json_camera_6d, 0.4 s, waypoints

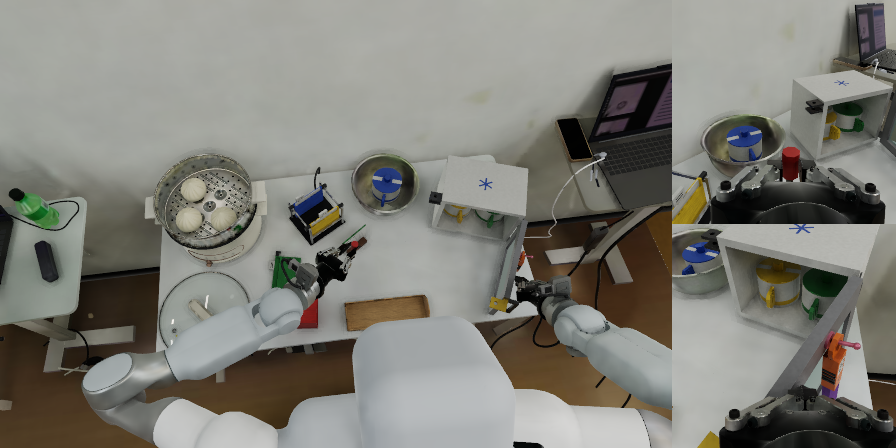R 502 151 1279, -10 -26 96, 98 -19 5, 0. L 48 59 1217, 57 -46 68, 78 55 -29, 18. Camera 1409, -2 -43 -90
{"right": {"position": [0.502, 0.151, 1.279], "rotation": [-0.170, -0.946, -0.278, 0.981, -0.190, 0.045], "gripper": 0.000}, "left": {"position": [0.048, 0.059, 1.217], "rotation": [0.238, -0.697, -0.676, 0.784, 0.549, -0.290], "gripper": 0.018}}

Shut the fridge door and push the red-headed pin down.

{"right": {"position": [0.419, 0.105, 1.303], "rotation": [-0.168, -0.944, -0.285, 0.979, -0.194, 0.066], "gripper": 0.000}, "left": {"position": [0.098, 0.024, 1.234], "rotation": [0.235, -0.677, -0.697, 0.761, 0.575, -0.301], "gripper": 0.000}}
